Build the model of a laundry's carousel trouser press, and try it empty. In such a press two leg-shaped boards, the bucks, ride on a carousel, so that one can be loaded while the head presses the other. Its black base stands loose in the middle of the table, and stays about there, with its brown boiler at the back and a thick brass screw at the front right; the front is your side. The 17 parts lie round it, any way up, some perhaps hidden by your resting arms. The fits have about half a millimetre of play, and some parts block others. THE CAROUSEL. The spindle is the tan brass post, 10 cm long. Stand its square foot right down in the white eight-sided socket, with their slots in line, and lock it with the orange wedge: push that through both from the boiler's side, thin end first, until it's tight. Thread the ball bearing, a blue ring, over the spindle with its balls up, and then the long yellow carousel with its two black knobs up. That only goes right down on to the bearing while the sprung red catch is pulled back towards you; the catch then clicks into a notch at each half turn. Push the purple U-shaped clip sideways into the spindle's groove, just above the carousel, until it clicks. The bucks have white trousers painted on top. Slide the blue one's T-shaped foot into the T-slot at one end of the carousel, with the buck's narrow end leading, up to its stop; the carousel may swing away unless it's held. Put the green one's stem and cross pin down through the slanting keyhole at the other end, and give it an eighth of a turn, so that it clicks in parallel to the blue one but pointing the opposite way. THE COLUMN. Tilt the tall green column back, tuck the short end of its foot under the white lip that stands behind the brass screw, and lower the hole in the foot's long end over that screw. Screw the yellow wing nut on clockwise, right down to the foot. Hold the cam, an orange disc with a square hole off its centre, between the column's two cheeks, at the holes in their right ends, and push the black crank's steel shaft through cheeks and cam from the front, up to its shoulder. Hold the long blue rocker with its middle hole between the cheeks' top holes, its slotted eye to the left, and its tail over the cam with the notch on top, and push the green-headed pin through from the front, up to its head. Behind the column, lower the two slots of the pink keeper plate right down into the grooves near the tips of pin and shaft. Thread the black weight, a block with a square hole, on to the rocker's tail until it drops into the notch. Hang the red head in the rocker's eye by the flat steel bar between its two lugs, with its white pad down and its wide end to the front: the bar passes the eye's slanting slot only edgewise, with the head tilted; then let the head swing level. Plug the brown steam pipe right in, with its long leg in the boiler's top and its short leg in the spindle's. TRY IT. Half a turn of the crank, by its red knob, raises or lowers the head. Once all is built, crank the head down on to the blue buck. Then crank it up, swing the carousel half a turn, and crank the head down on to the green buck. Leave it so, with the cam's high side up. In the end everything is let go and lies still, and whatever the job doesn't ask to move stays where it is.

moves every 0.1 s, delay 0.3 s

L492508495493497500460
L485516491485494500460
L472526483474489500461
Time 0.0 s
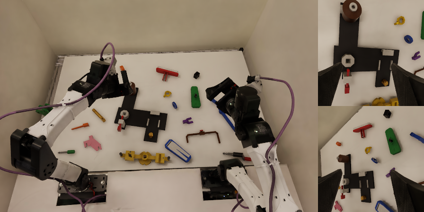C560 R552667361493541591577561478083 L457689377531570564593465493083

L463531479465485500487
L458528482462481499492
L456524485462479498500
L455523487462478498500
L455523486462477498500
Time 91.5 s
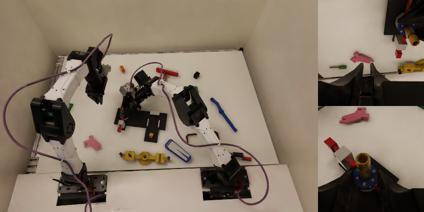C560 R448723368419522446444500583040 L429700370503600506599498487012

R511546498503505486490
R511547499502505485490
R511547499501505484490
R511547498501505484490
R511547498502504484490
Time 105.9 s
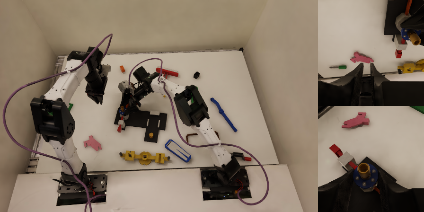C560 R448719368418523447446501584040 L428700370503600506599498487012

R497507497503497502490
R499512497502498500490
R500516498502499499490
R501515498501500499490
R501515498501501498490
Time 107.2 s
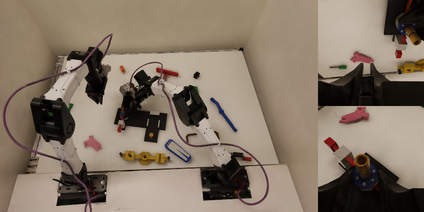C560 R448723368418522447445500584040 L428700370503600506599498487012

R504525499500502495490
R504525499500502495490
R504524499501502495490
R504524499501502494490
R504524499501502494490
R504524499501502494490
R504524499501502494490
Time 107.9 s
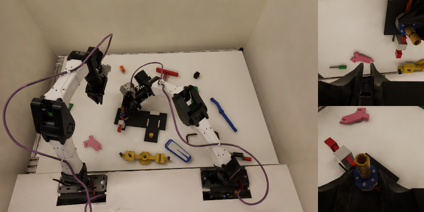C560 R448723368418520446445500584040 L428700370503600506599498487012

R500514498503501497490
R497503497504501500490
R498508497504501498490
R499512497504501497490
R500515498504501495490
R501518498504501495490
R502521497504501494490
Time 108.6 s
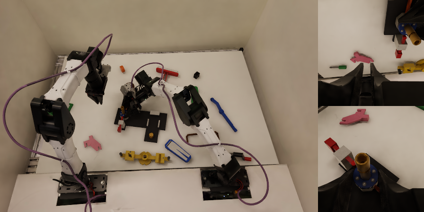C560 R448723368418519446445500584040 L428700370503600506599498487012

R502523497504502493490
R503526497504502492490
R503526497504502492490
R503526498504502492490
R503526498504502492490
R503526498504502492490
R503526497504502492490
R503526497504502492490
R503526497504502492490
R503526498504502492490
R503526498504502492490
R503526498504502492490
R502519499504502494490
R501512500504503495490
R502520498505503493490
R503525497505502491490
R503529496506502490490
R505533497506502489490
R505535497506502488490
R506536498506503488490
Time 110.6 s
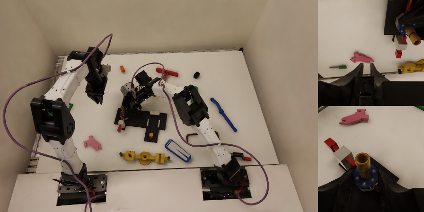C560 R448723368418519447446500584040 L428700370503600506599498487012

R507536500505504488490
R508536502503505487490
R508536501504505488490
R507536499505505489490
R505536496506503488490
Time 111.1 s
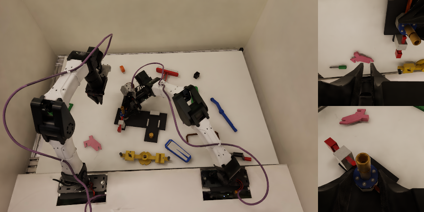C560 R448723368418519447445499584040 L428700370503600506599498487012

R505537495507501487490
R505537496505501485490
R506536499504501484490
R507536500503503486490
R508536500502504489490
R508536500503504490490
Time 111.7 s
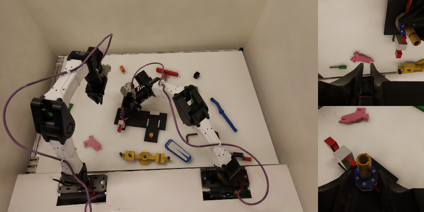C560 R448723368418522447445497584040 L428700370503600506599498487012

R507536499503504490490
R507536498503503489490
R506536498503503489490
R506536498503503489490
R507536498503503489490
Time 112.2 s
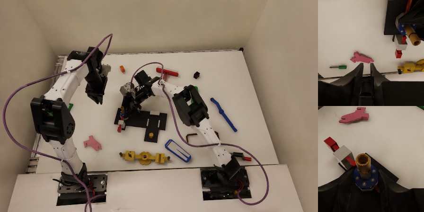C560 R448723368418521447445498584040 L428700370503600506599498487012

R507536498503503489490
R507536498503503489490
R506532499501504490490
R505527500499506491490
R506533498500505489490
R507538497502504487490
R507542496503503486490
R508544495504502485490
R508545496504502485490
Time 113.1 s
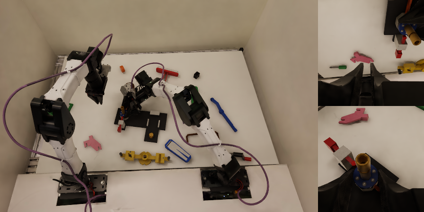C560 R448723368417520448446499584040 L428700370503600506599498487012

R509545498502505485490
R510545501499507485490
R510545500500507487490
R510545498502506490490
R509545496506502487490
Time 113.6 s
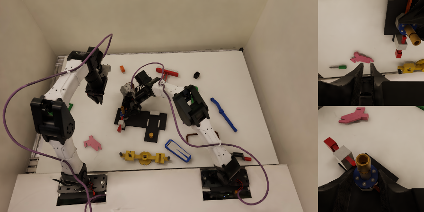C560 R448723368417521448446499584040 L428700370503600506599498487012

R509546494508498484490
R509546495506498481490
R509546496503499480490
R512546499503503483490
R513546501503506487490
